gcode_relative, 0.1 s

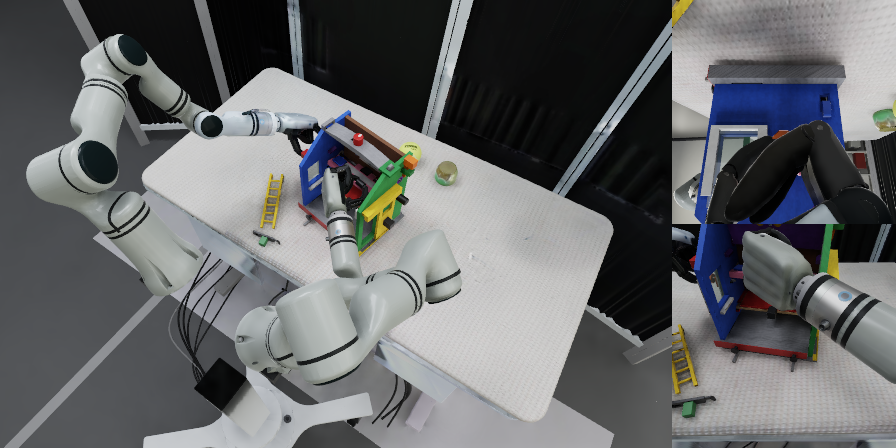R 437 -20 166, 83 -26 -50, 34 94 7, 26, tips -16 97 110, -32 120 134, -29 87 77, -41 86 60, -60 81 54. L 484 158 120, -13 -76 -63, 99 -17 0, 18, tips 16 96 109, 41 112 136, 36 84 80, 48 85 63, 64 81 53. Camera -136 -338 976, 46 31 -83, 57 -82 0

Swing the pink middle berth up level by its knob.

T1 G91 G1 X0.0 Y0.0 Z0.0 A0.0 B0.0 C0.0 S0.0
T2 G91 G1 X-0.5 Y-3.1 Z0.0 A0.0 B0.0 C0.0 S0.0
